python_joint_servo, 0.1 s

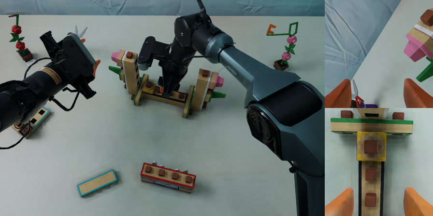R joints 27 129 -106 10 64 -49, 417 -40 74, 7 19 -98, 96 -29 2, 53. L joints -15 92 -44 31 -21 19, 425 156 184, 84 -37 -40, -55 -52 -66, 55. Camera -11 -3 706, 48 -3 -88, -2 -100 2
right.servo_j([0.469, 2.246, -1.852, 0.176, 1.119, -0.852])
right.gripper.move(0.053)
left.servo_j([-0.258, 1.608, -0.773, 0.548, -0.372, 0.329])
left.gripper.move(0.055)

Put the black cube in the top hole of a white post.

right.servo_j([0.453, 2.241, -1.923, 0.181, 1.138, -0.856])
right.gripper.move(0.054)
left.servo_j([-0.238, 1.630, -0.793, 0.513, -0.283, 0.256])
left.gripper.move(0.053)
